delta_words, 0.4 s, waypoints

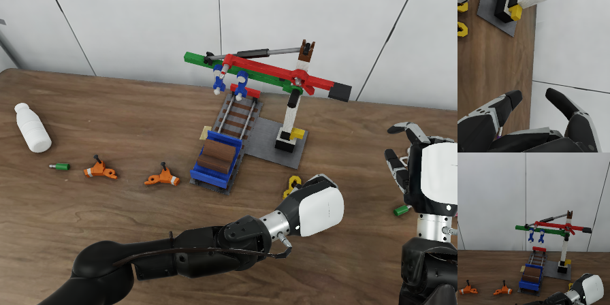R 294 573 323, -16 61 78, 2 -79 62, 28, tips -9 131 178, -6 180 173, -12 129 110, -34 125 105, -51 127 109. L 168 714 289, -1 72 70, 100 6 -5, 29, tips 53 131 170, 49 181 163, 41 132 105, 62 128 97, 78 128 96. Camera 759, -1 88 47, 100 1 0

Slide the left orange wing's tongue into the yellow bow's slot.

R right 0 tipaway 0 open 4t500501500i500500500 L right 1 up 23 near 21 tipaway 0 open 6t500500500
